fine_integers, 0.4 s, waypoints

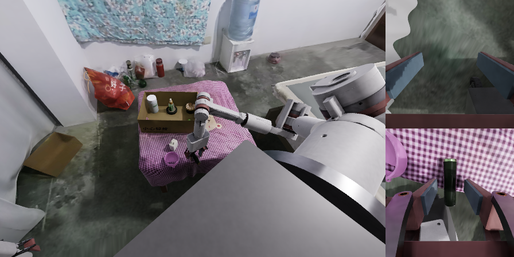R 405 -335 24, 9 -2 -100, -24 -97 0, 43. L 536 386 -43, 2 -2 -100, -1 -100 2, 78. Base. Head -42 51. Camera 99 -38 781, 45 -41 -79, -67 -74 0
40465,-33500,2449,31068,-3736,1455,4296,53562,38600,-4253,31227,-134,289,7810,0,0,0,-7315,8930

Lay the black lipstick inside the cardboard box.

40465,-33500,2049,31067,-3703,1470,924,53656,38594,-4175,31234,-172,277,7810,0,0,0,-7296,8913
